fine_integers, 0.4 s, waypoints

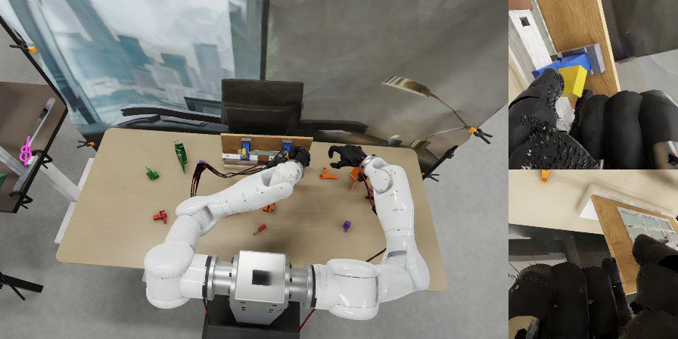R 531 -270 231, -6 69 -72, -100 -2 6, 28, tips -24 -132 204, -18 -165 198, -21 -125 110, -6 -125 109, 8 -117 98. L 521 -97 256, 55 43 -72, 64 -76 3, 27, tips -15 125 206, -5 160 198, -19 123 108, -9 124 93, 8 116 92. Camera -135 20 1262, 50 2 -86, 7 -100 2
53135,-26997,23136,-17868,18014,7827,2773,-2362,-13248,20399,-1800,-16479,19763,-2088,-12478,11036,-579,-12503,10933,816,-11733,9824,52149,-9707,25609,-25477,-9503,-10490,2722,-1510,12482,20567,-457,16018,19829,-1925,12305,10806,-905,12403,9349,755,11563,9239

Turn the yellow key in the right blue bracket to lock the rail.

53131,-26992,23128,-17880,18020,7838,3094,-2277,-13292,20379,-1755,-16408,19729,-2089,-12479,11035,-581,-12504,10929,810,-11736,9814,52557,-9340,25166,-25454,-9503,-10476,0,-488,13526,20067,78,14833,19114,-1926,12306,10805,-906,12404,9349,752,11566,9235
